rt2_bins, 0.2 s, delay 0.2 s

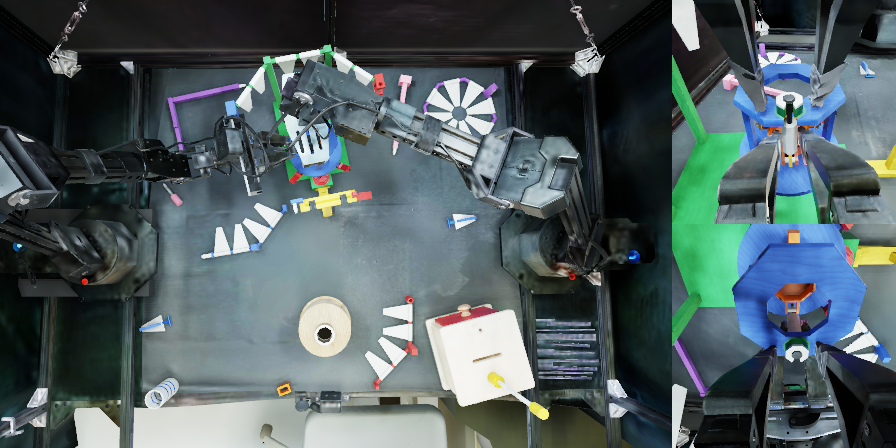R 201 60 155, -3 13 -99, -98 -21 0, 30. L 199 68 114, 21 -97 -15, -98 -22 0, 11. Camera -20 6 857, 9 -2 -100, -1 -100 2

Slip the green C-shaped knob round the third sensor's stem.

0 128 128 128 128 128 128 133 128 128 128 129 127 126 154
